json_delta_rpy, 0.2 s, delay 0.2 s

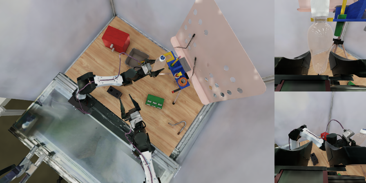R 192 -22 416, 46 85 26, 88 -48 1, 47. L 501 -54 294, 85 -45 28, -47 -88 0, 59. Camera 170 -107 1087, 13 8 -99, 60 -80 1

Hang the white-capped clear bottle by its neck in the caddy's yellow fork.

{"left": {"position": {"x": -0.4, "y": 0.2, "z": 0.0}, "grip": 0.20}}
